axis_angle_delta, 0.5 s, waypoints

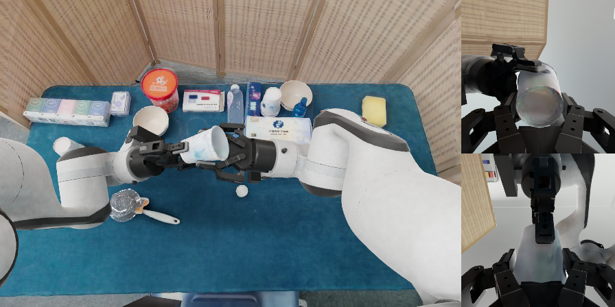R 459 98 323, -11 95 30, -99 -11 0, 61. L 450 124 314, 10 -86 50, -5 50 87, 55. Camera 249 16 858, 36 4 -93, 13 -99 1

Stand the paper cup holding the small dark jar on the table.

right position: -0.3 -0.3 -0.2; rotation: 0.00 0.68 -0.73 0.7
left position: 0.0 0.0 0.0; gripper: 5.5
